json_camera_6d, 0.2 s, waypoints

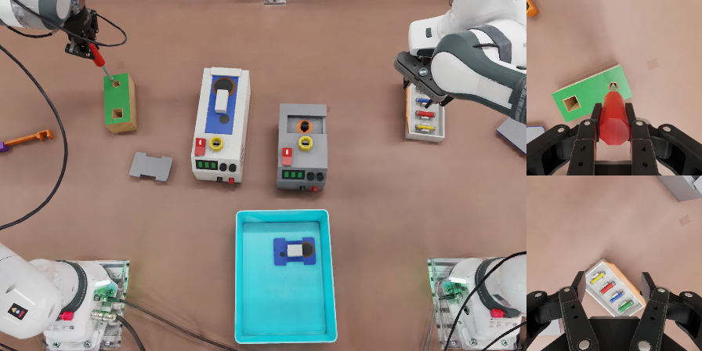R 365 -192 875, 2 32 95, -66 -71 25, 62. L -458 -335 998, -9 28 96, 22 -93 29, 27. Camera 1054, -1 -32 -95
{"right": {"position": [0.365, -0.192, 0.875], "rotation": [-0.755, 0.626, -0.194, -0.655, -0.712, 0.253], "gripper": 0.062}, "left": {"position": [-0.458, -0.335, 0.998], "rotation": [-0.970, -0.242, -0.025, 0.224, -0.929, 0.295], "gripper": 0.027}}

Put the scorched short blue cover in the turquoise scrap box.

{"right": {"position": [0.365, -0.192, 0.875], "rotation": [-0.755, 0.626, -0.194, -0.655, -0.711, 0.253], "gripper": 0.063}, "left": {"position": [-0.455, -0.335, 0.997], "rotation": [-0.969, -0.247, 0.007, 0.238, -0.928, 0.287], "gripper": 0.000}}
